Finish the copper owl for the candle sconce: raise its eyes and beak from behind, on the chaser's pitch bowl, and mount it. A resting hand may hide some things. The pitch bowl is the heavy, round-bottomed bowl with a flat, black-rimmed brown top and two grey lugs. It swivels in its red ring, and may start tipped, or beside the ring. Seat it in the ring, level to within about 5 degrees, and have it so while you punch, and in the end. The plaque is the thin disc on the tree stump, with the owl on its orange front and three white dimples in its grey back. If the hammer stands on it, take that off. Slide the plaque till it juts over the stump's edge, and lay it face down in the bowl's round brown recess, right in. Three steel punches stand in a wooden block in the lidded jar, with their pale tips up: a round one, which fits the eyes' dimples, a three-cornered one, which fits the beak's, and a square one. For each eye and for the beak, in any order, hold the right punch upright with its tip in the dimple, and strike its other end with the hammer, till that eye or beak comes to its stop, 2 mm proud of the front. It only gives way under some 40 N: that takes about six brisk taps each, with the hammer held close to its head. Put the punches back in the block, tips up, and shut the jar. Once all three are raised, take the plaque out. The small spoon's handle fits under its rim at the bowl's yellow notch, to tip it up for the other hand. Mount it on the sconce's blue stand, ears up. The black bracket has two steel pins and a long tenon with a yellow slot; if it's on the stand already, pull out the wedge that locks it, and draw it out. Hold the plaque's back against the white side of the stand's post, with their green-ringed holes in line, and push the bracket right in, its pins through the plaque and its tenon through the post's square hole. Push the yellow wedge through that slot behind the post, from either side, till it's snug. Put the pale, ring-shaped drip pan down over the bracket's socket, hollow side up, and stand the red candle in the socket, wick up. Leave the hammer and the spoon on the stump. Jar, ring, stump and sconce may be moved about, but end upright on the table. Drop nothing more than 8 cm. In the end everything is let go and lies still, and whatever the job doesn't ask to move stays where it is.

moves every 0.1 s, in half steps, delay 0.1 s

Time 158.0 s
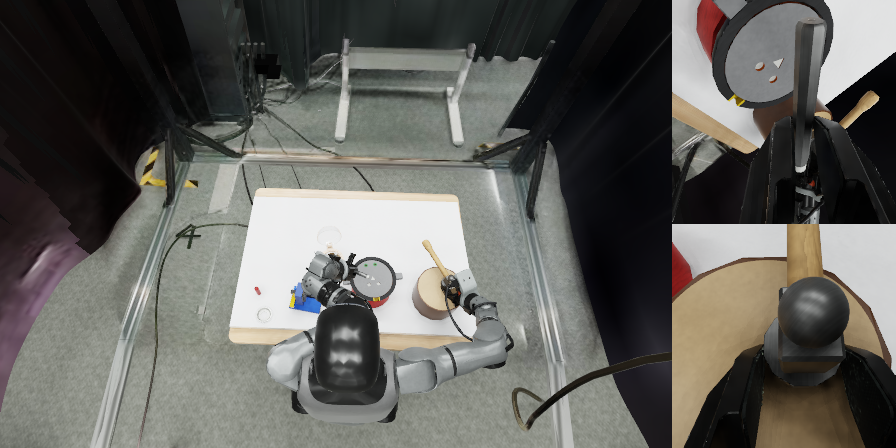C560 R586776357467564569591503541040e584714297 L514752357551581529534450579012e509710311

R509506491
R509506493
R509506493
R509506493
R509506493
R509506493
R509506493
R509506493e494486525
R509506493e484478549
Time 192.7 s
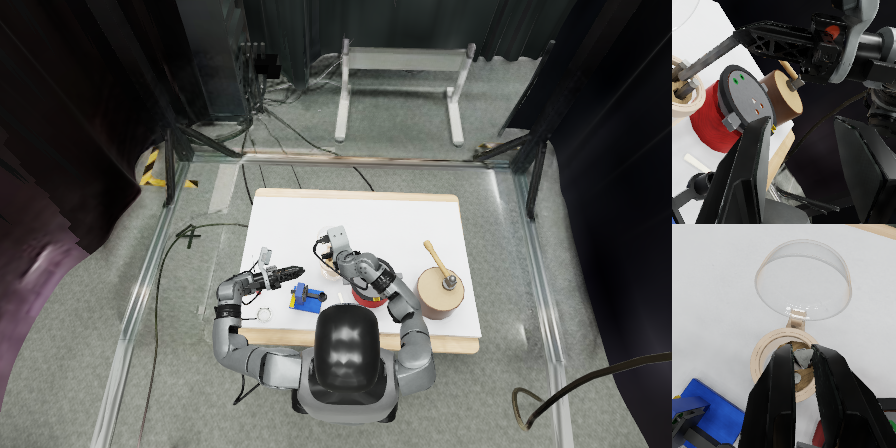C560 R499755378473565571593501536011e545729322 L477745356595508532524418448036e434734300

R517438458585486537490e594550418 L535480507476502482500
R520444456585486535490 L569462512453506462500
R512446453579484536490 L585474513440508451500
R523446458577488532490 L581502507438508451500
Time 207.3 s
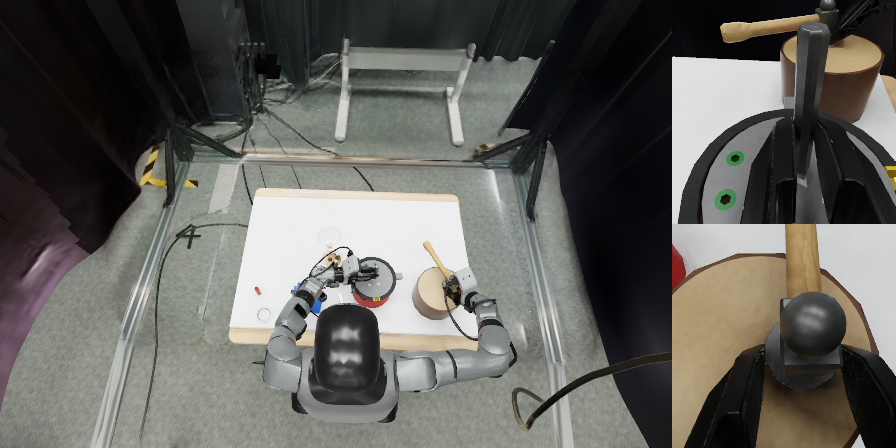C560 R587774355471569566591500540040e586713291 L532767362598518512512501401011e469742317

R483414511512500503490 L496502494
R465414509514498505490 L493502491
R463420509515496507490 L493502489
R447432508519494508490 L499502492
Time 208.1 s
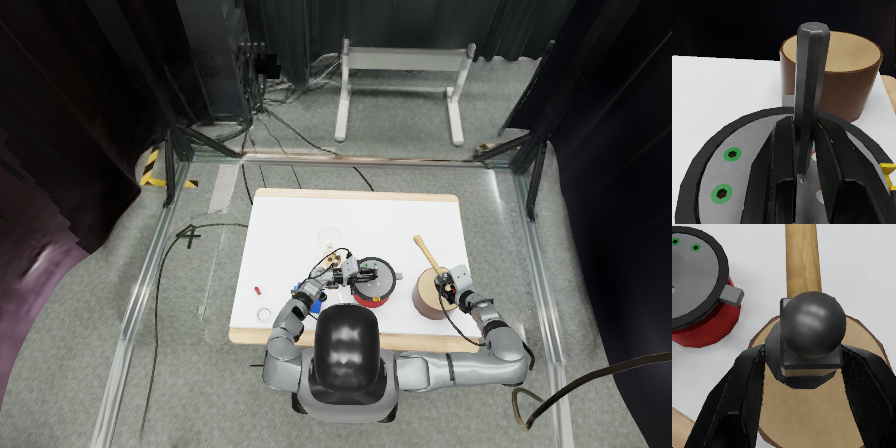C560 R575756352465563570590501544040e586697285 L531767361598518513513501401011e467743316

R434448505521494506490 L504502502
R422444502521492508490 L504502504
R440454503517492507490 L502502502
R439460509510494505490 L498502502
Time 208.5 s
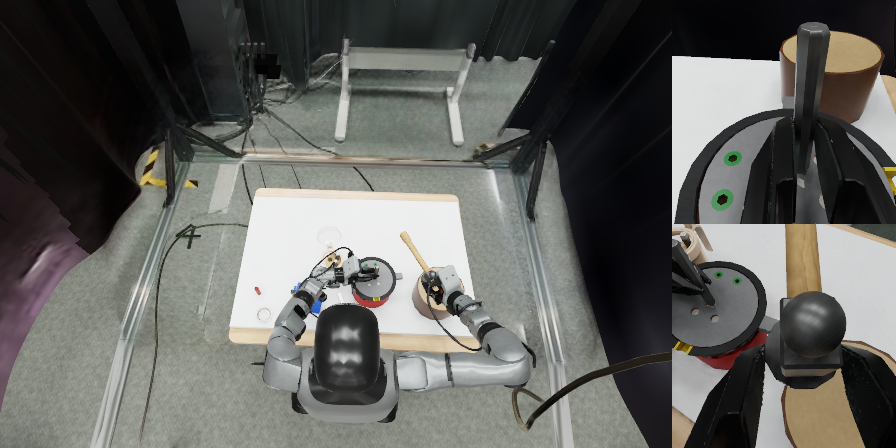C560 R562749350459555573588501548040e585693284 L532767362598518512512501401011e468742317

R433462516508494501490 L496504504
R417458517506490500490 L495502506
R439470511504492502490 L495502506
R441478517498494498490 L494502504
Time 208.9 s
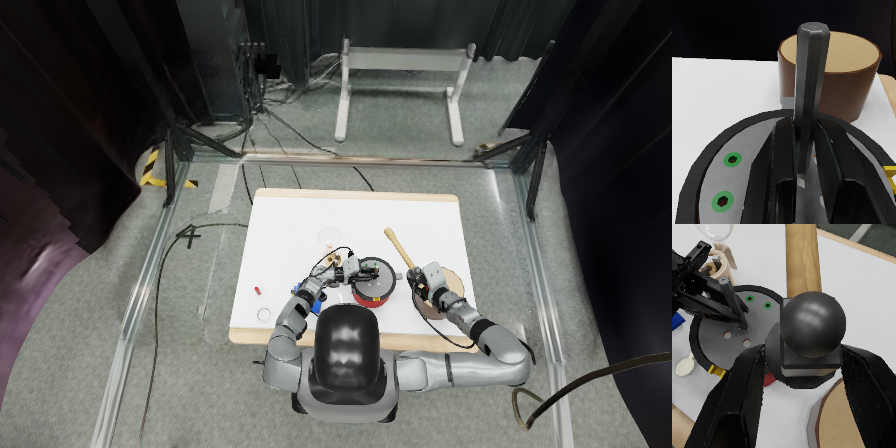C560 R551745352456554572586500552040e585694286 L532767362598518510510501401011e469742317

R434482526494494495490 L492502503
R420478533489492491490 L492502501
R444484521491494491490 L494500500
R457492518489498489490 L494502498
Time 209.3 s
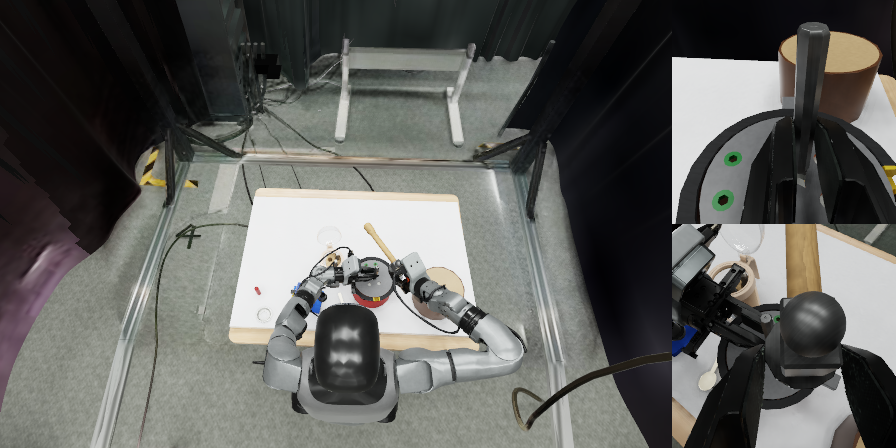C560 R537743356454559566582501557040e585702293 L532767362598518511511501401011e469742317

R468490523491500491490 L496502496
R456484524492496497490 L496502494
R469494517492500495490 L496502494
R477498514494502497490 L500502494
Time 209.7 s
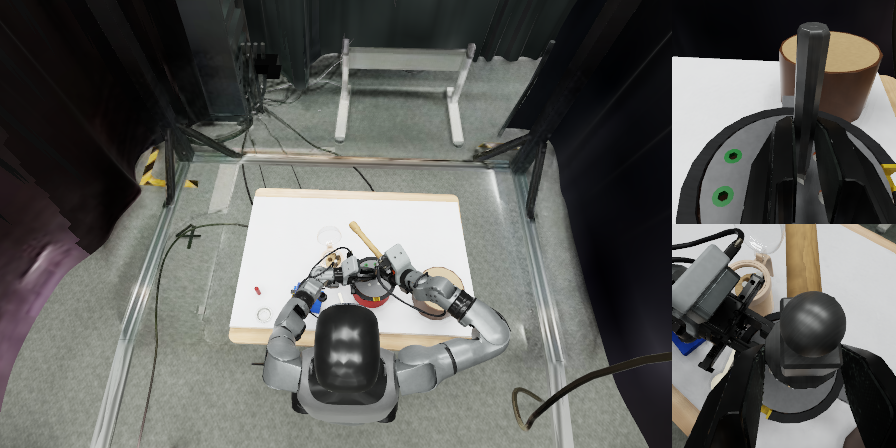C560 R531743359457566561581500558040e583706302 L531767361598518512512501401011e468742317

R479498514498500498490 L502502494
R485496513 L503502494
R485494513502500500490 L503502494
R489488513 L502502494
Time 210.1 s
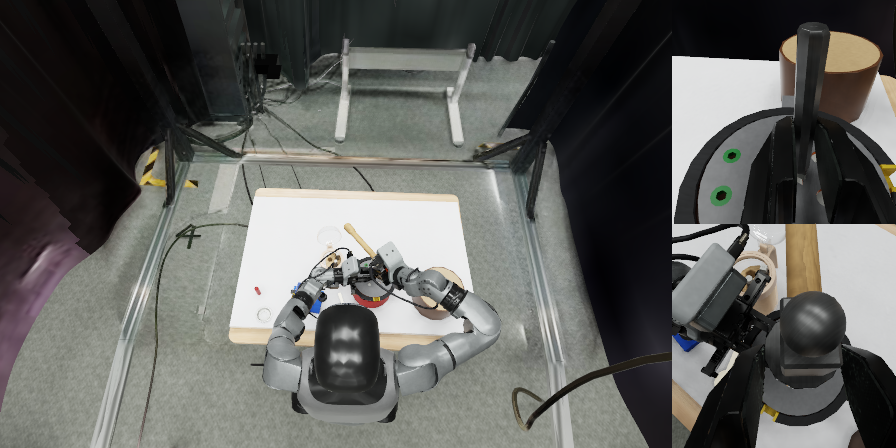C560 R528746360458570558581500558040e580708307 L532767361598518512512501401011e467743316

R491486511 L504502496
R497484508504500504490 L506502498
R495480508506500503490 L502502502
R495480508506500503490 L498502504
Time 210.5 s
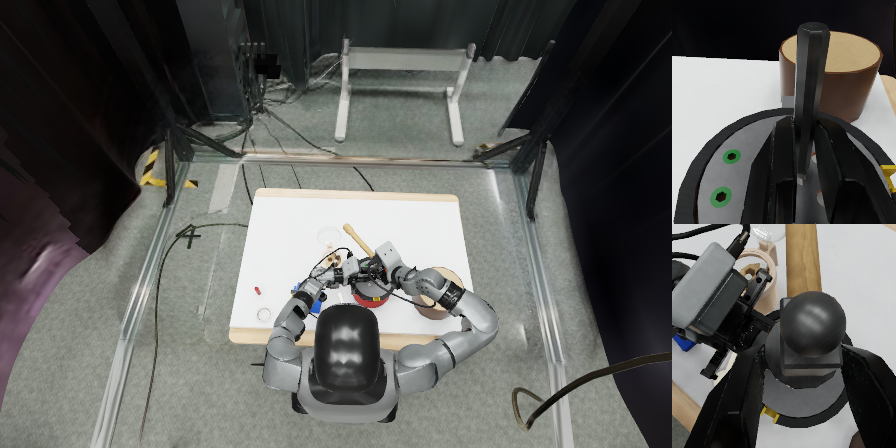C560 R528746360459570558581500558040e580709308 L532767361598518512512501401011e468743317

R495480510506500503490 L496502502
R495480510506500503490 L494502502
R495480510506500503490 L496502498
R495480508506500503490 L498502496
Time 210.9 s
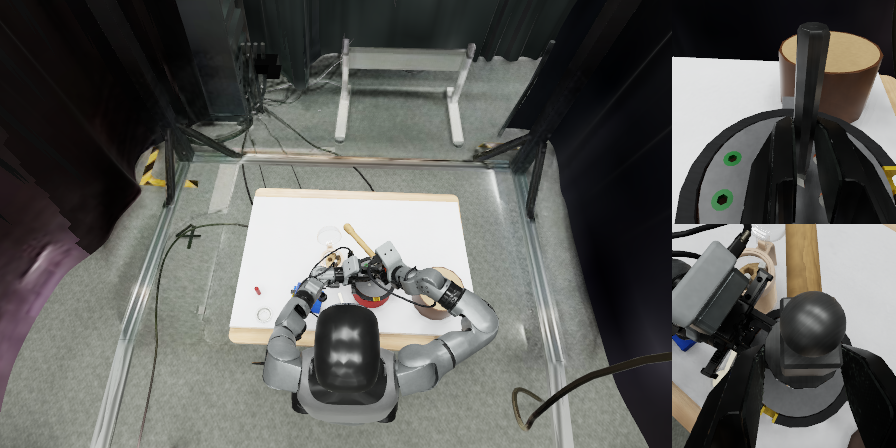C560 R528746360459571558581500558040e580709308 L532767362598518511511501401011e468742317

R495480508506500503490
R495480508506500503490
R493480509506500503490
R493480509506500505490
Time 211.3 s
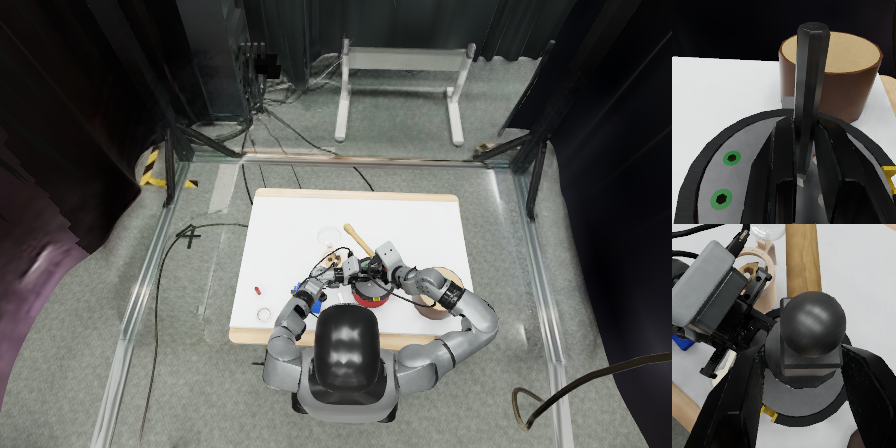C560 R528746360459571558581500558040e580709308 L532767361598518512512501401011e468742317

R495484508506500503490
R497484508506502503490
R497484508506502503490
R495484506504500504490
R495484506504500504490
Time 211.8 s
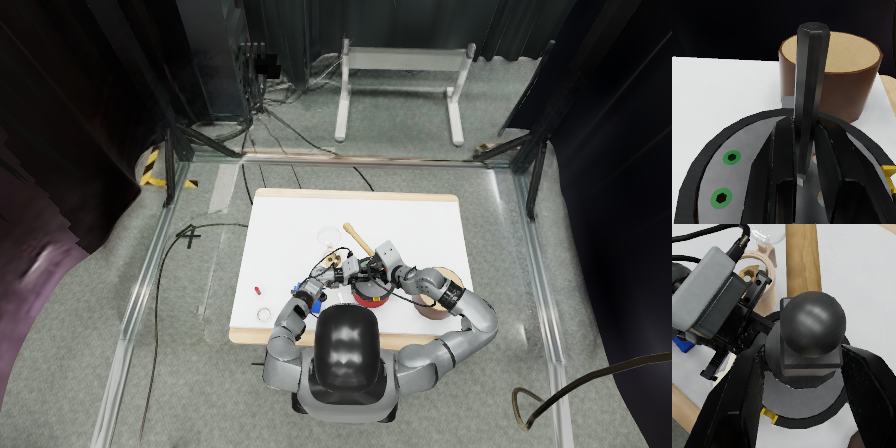C560 R528746361459570558581500558040e580708308 L532767361598518512512501401011e468742317

R497486506504500504490
R497486506504500504490
R497486506504500504490
R497486506506500503490
R497486506506500503490
R497486506504502504490
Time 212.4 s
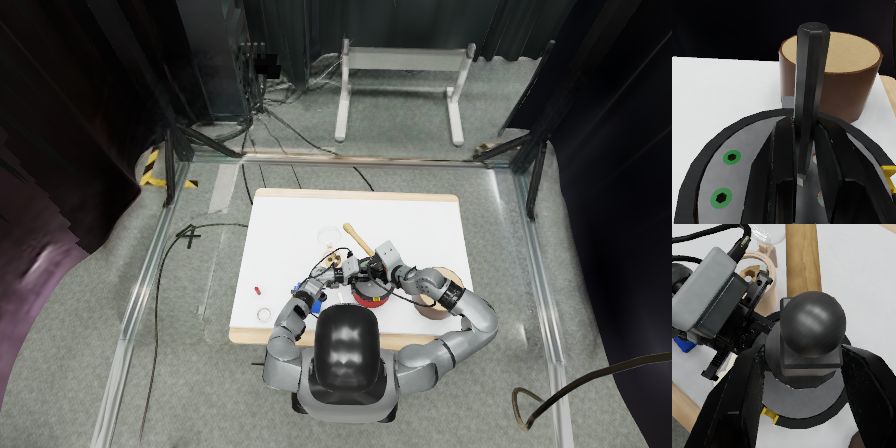C560 R528746360458570558581500558040e580708308 L532767361598518512512501401011e468742317

R497484508506502503490
R497484506506500503490
R495484508506500503490
R495484506504500504490
R495484506
R497484506506500503490
R497484506506500502490
R497484508506500502490
R495484506504500504490
R495486506
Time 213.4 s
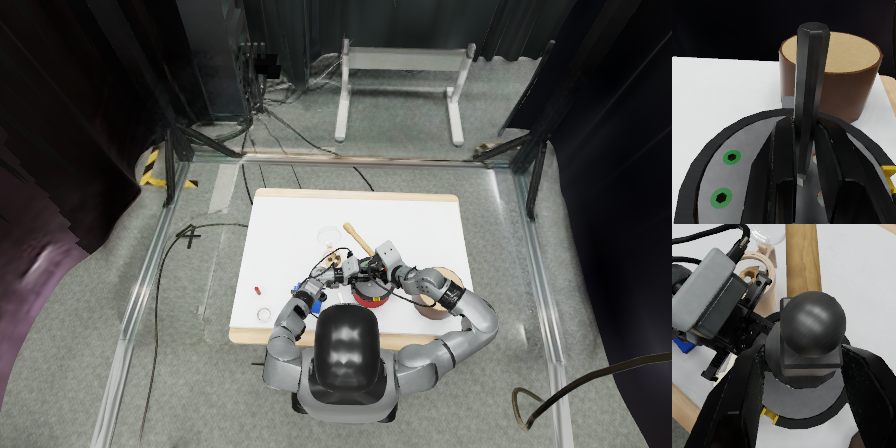C560 R528746361458570558581500558040e580708308 L532767361598518512512501401011e468742317

R497486506
R497486506
R497486506 L496500500
R497486506 L492500501
R497486506506500502490 L490500505
R497486506 L491500509
R497486506 L497500508
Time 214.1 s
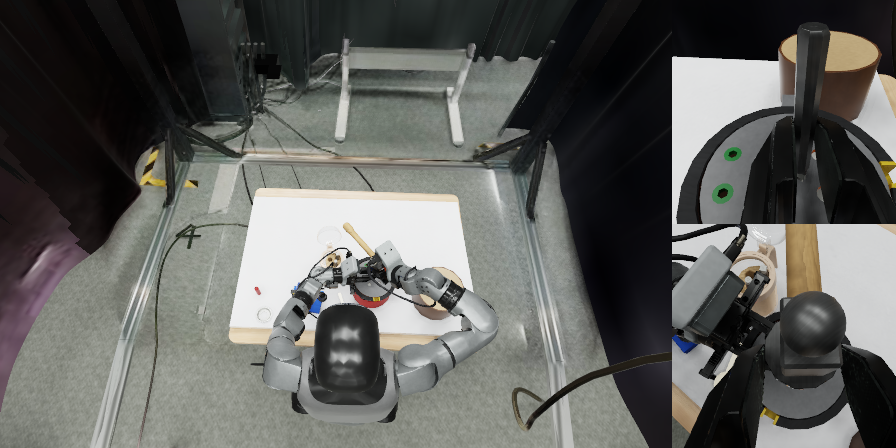C560 R528746361458570558581500558040e580708308 L531767361598518511511501401011e467742317

R497486506 L503500508
R497486506 L506500503
R496488504 L506500500
R496488504 L504500496
